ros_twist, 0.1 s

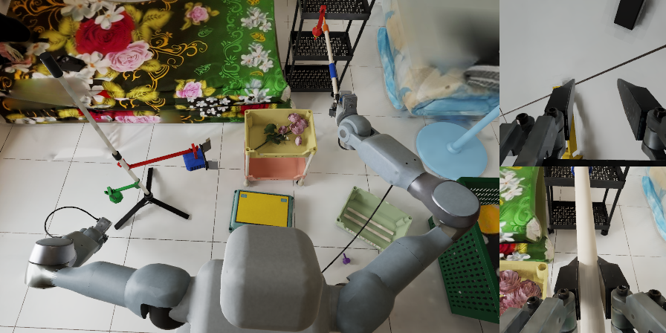R 759 -283 552, 81 -3 -58, 6 -99 13, 15. L 294 717 100, 32 31 -89, -39 -82 -42, 38. Camera -48 40 1535, 45 1 -89, 6 -100 2

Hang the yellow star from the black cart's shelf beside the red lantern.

right_twist: {linear: {x: 0.000, y: 0.000, z: 0.000}, angular: {x: 0.00, y: 0.00, z: 0.00}}
right_gripper: {position: 0.000}
left_twist: {linear: {x: -0.061, y: 0.156, z: -0.023}, angular: {x: 0.30, y: 0.34, z: 0.27}}
left_gripper: {position: 0.038}
